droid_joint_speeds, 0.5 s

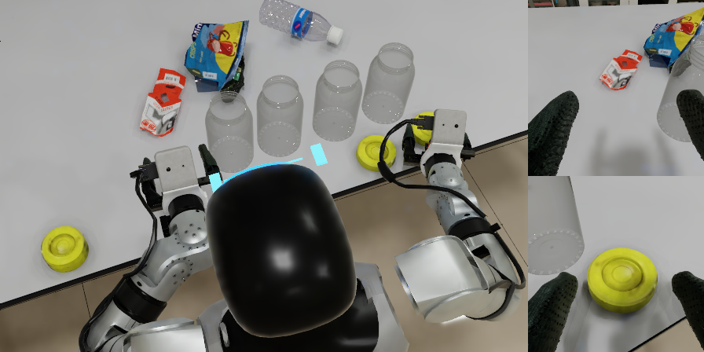R joints -1 -33 -1 15 44 11 -14, 340 -359 37, 85 -35 -39, -38 -93 0, 74. L joints -24 36 -35 -35 -58 37 67, 342 85 138, 96 0 -28, 0 -100 -1, 73. Camera -213 107 967, 50 -15 -85, -28 -96 0

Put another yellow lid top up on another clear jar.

[-0.01, 0.01, 0.00, 0.01, -0.01, 0.00, 0.00, 0.00, 1.14, 0.62, 0.59, -0.07, 0.04, -0.66, -0.49, 0.00]
